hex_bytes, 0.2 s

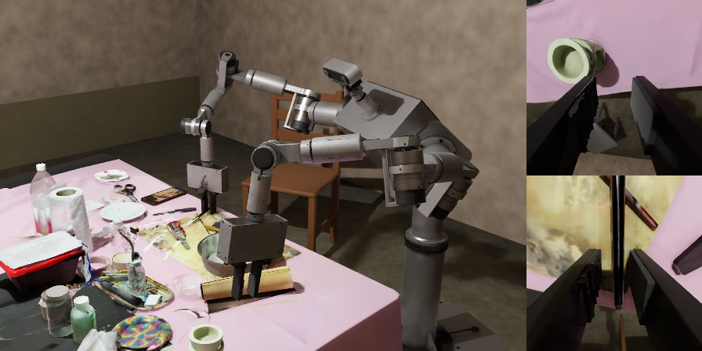R -190 849 1980, 0 100 -1, -87 1 50, 25. L -39 685 1155, -14 98 -10, 81 17 56, 30. Base. Camera 866, 0 34 94, 100 0 0

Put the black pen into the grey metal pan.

800800800800800800B578008008008008008009AC800800800
